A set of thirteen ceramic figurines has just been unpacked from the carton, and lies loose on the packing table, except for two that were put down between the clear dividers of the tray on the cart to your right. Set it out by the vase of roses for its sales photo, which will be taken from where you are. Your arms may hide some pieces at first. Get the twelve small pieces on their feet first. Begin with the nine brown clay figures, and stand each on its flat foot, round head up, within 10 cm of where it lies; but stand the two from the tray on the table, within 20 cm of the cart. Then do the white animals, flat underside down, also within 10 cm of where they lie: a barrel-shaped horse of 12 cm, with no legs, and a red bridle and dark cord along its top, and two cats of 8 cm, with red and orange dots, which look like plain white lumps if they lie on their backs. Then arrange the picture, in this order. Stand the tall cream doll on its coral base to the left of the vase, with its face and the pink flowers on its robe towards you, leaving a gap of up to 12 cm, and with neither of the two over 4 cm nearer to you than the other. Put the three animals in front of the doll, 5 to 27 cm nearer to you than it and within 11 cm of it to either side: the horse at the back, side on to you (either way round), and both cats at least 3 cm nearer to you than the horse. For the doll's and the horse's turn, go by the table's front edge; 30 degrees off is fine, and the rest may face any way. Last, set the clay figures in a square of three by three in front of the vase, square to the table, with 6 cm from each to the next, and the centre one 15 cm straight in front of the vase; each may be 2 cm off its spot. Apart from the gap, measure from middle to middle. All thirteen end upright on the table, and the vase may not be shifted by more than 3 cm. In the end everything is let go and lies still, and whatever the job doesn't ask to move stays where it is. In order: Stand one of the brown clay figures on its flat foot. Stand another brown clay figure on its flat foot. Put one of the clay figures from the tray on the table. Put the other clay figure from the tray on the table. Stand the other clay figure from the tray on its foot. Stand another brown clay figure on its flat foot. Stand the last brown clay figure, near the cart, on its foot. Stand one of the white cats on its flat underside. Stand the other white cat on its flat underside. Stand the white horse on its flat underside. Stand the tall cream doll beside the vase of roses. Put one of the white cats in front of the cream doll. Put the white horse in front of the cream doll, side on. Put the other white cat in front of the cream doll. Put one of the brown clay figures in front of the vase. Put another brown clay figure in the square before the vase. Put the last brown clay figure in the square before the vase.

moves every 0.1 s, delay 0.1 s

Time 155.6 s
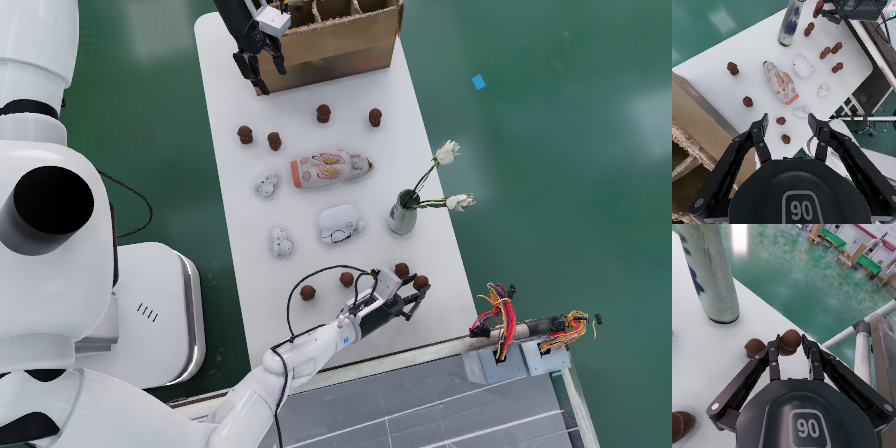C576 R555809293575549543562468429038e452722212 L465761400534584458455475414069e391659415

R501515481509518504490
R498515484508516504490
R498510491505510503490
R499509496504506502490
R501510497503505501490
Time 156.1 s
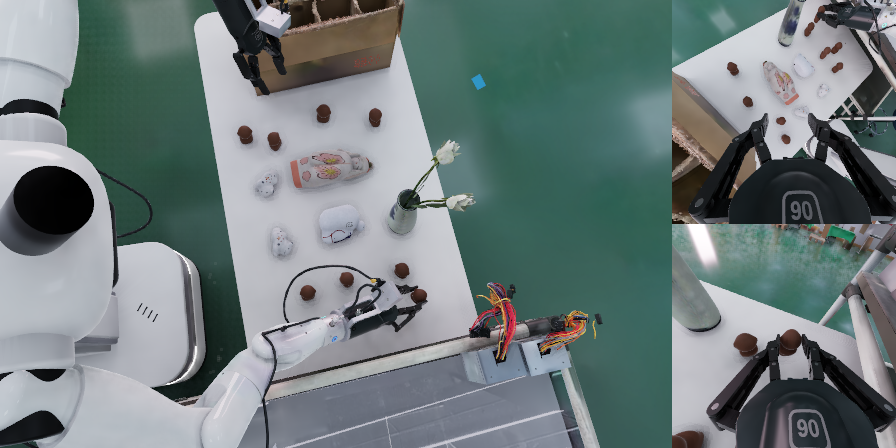C576 R556814286581549531545481413038e447729218 L465761400534584458455475414069e391659415

R499511498502503500490
R498509502502502500490
R498508500501502501490
R499507502
R500507501
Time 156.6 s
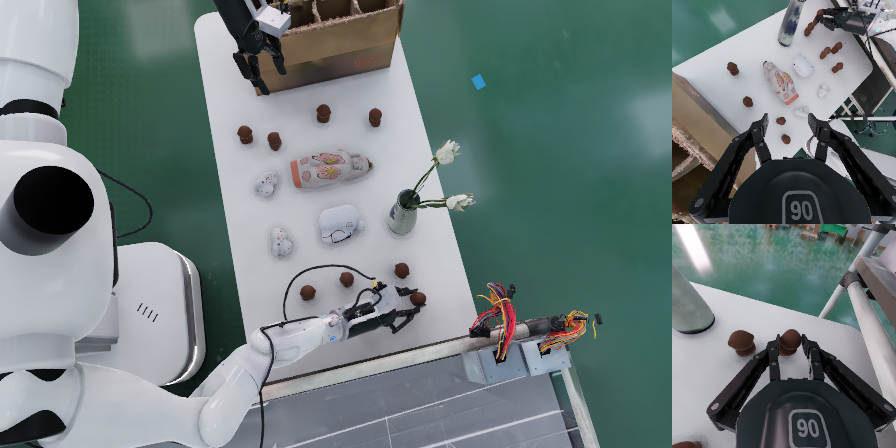C576 R555819285582549529541484410038e445731221 L465761400534584458455475414069e391659415

R499507500
R499505501
R500502501
R499502501
R499502501
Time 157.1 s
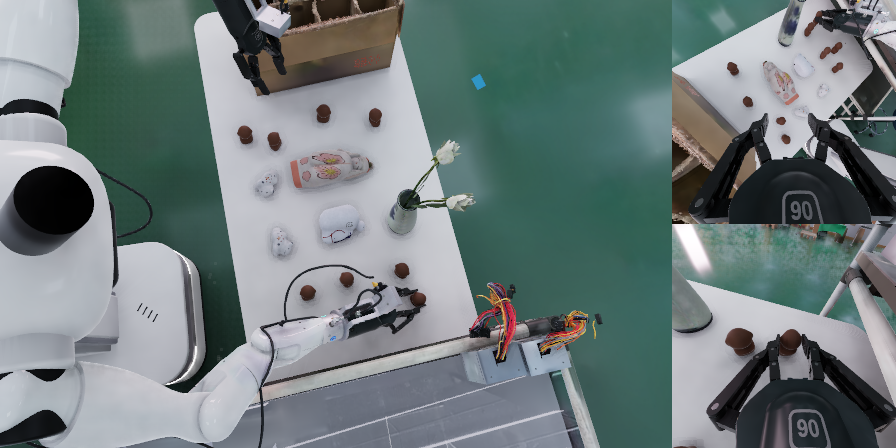C576 R556820285582549529541484410038e444732223 L465761400534584458455475414069e391659415

R499502501
R499502500
R499502500
R499501500
hold
R499501500500500500535
R499501500500500500535
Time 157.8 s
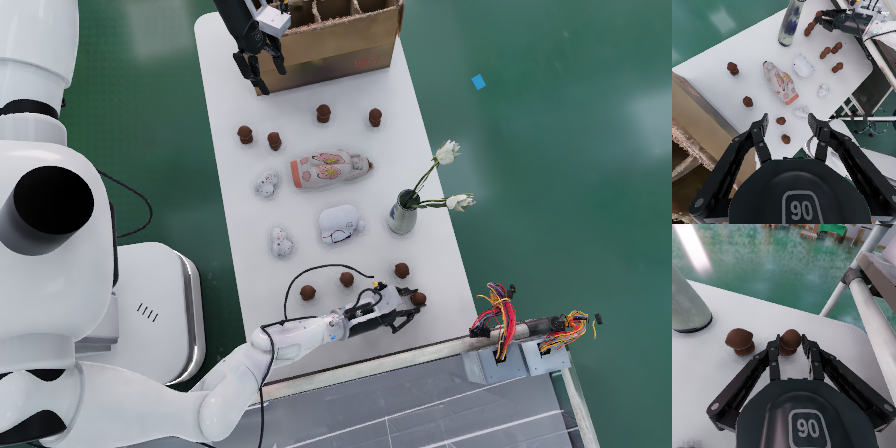C576 R556820285582549529541484410041e444732223 L465761400534584458455475414069e391659415

R499501500500500500531
R501498500500500499512
R501498500
hold
hold
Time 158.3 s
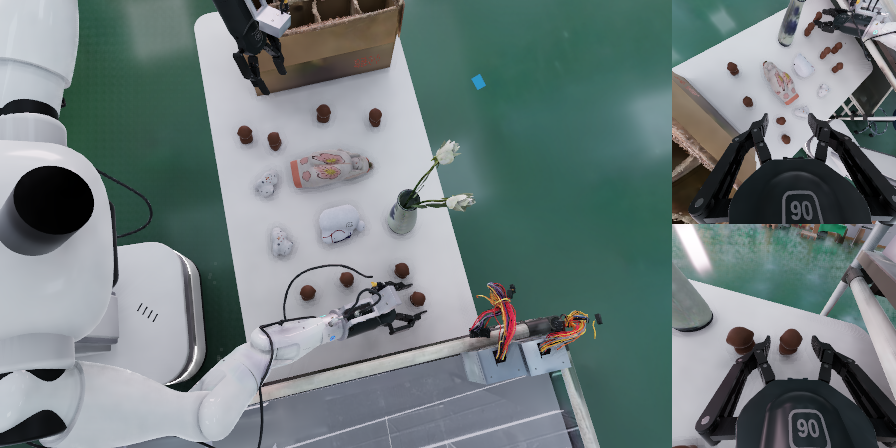C576 R555821285582549529541484410071e443732222 L465761400534584458455475414069e391659415

hold
R494496498
R487493496
R479489491
R475486487501500501500
R473487495504497504500
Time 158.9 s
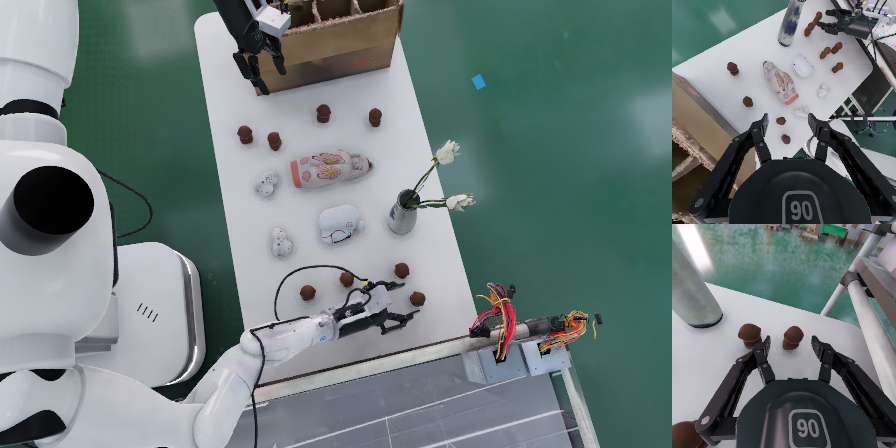C576 R547816285582549530542485411071e442731215 L465761400534584458455475414069e391659415

R473489502506495505500
R474490511507493505500
R474493515506492505500
R474493518506491505500
R475492520506492505500
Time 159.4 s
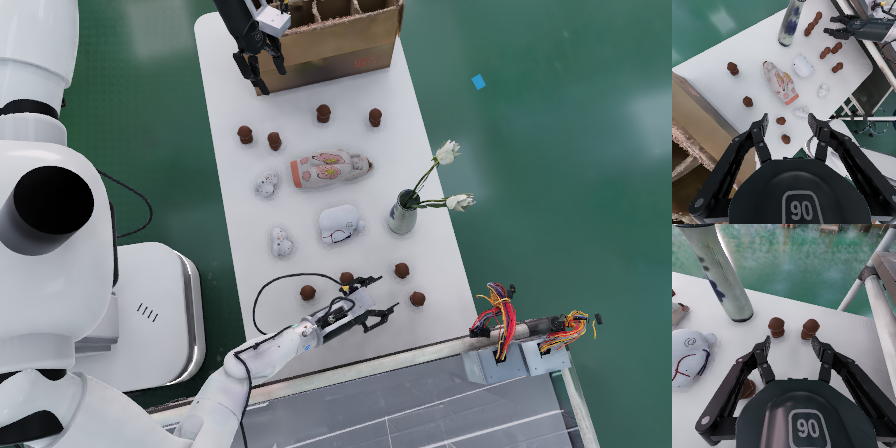C576 R533812291572552546554500416071e440726202 L465761400534584458455475414069e391659415

R476493520505491504500
R476494521506491504500
R475494520505491504500
R473495521505491504500
R474495521505492504500
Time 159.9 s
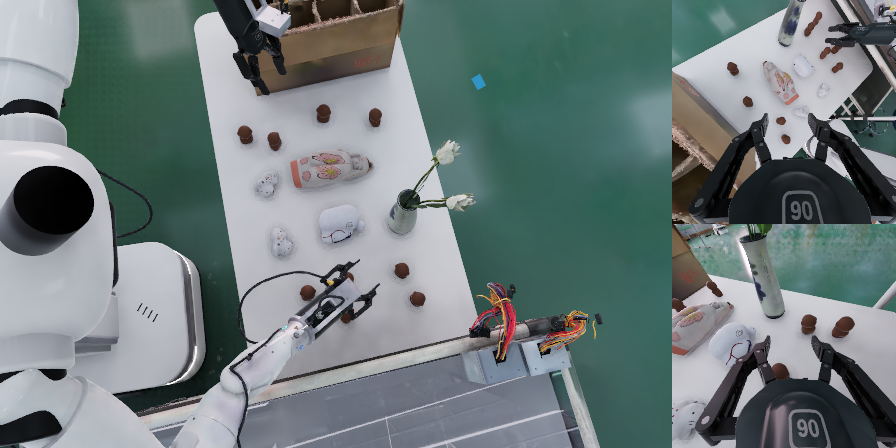C576 R520808303560551562566513426071e438724197 L465761400534584458455475414069e391659415

R473498519504492504500
R472498520504492504500
R472498520503492503500
R471501519503493504500
R471500521504493504500
